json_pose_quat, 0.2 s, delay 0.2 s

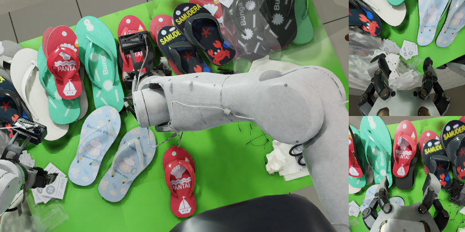R 511 25 112, 56 5 -83, -1 -100 -6, 95. L 337 339 139, 14 -10 -99, -60 -80 0, 88. Camera 217 28 1181, 15 -4 -99, -26 -96 0
{"right": {"position": [0.511, 0.025, 0.112], "rotation": [0.029, -0.955, 0.011, -0.294], "gripper": 0.095}, "left": {"position": [0.337, 0.339, 0.139], "rotation": [0.025, 0.946, -0.312, 0.081], "gripper": 0.088}}

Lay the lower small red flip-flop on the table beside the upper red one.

{"right": {"position": [0.581, 0.028, 0.094], "rotation": [0.033, -0.946, 0.010, -0.322], "gripper": 0.096}, "left": {"rotation": [0.024, 0.946, -0.312, 0.082], "gripper": 0.089}}
